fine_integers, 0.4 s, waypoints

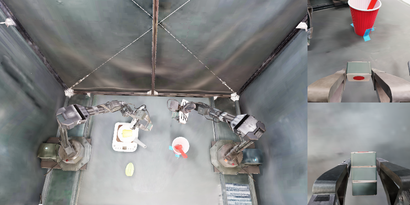R 247 -149 72, 8 46 -89, 98 -18 -1, 36. L 158 16 95, -38 -75 -54, -89 45 1, 36. Camera -220 5 1234, 43 -1 -90, 2 -100 2
24694,-14947,7215,-21404,-17747,-5187,3562,15814,1610,9486,11682,-18779,6209,3635

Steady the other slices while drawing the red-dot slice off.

23103,-18737,4105,-23268,-15787,-5560,2210,12784,-382,9224,9347,-19686,5033,2156
